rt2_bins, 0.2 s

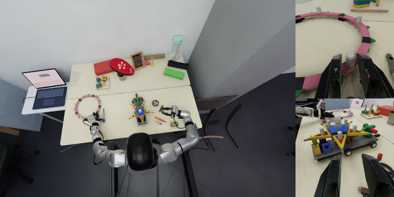R 287 -164 121, 28 95 -13, 96 -29 0, 27. L 349 389 26, 95 16 -25, 17 -99 1, 20. Camera 45 -41 994, 38 -2 -93, -9 -100 -2

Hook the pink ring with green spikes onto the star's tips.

0 128 128 128 128 128 128 172 128 128 128 128 128 128 197
